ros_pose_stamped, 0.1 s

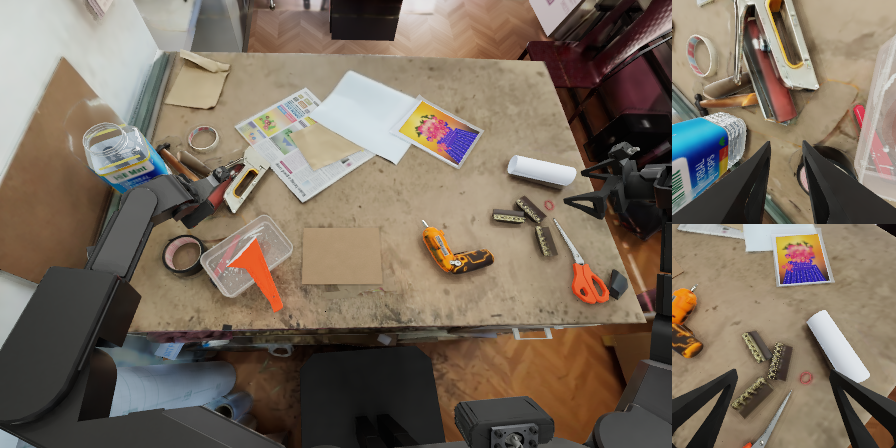R 612 -429 157, 46 46 -76, 71 -71 0, 99. L 639 466 107, 37 8 -92, -73 -58 -35, 33. Base. Camera 292 190 765, 39 -6 -92, -7 -100 4
right_pose: {position: {x: 0.6124, y: -0.4292, z: 0.1568}, orientation: {x: -0.868, y: -0.359, z: -0.317, w: 0.131}}
right_gripper: {position: 0.0993}
left_pose: {position: {x: 0.6394, y: 0.4662, z: 0.1073}, orientation: {x: -0.877, y: 0.440, z: -0.151, w: 0.122}}
left_gripper: {position: 0.0332}
base: {forward: 0.0000, left: 0.0000, turn_left: 0.000}

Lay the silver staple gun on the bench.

left_pose: {position: {x: 0.6507, y: 0.4429, z: 0.1091}, orientation: {x: -0.887, y: 0.394, z: -0.185, w: 0.156}}
left_gripper: {position: 0.0339}
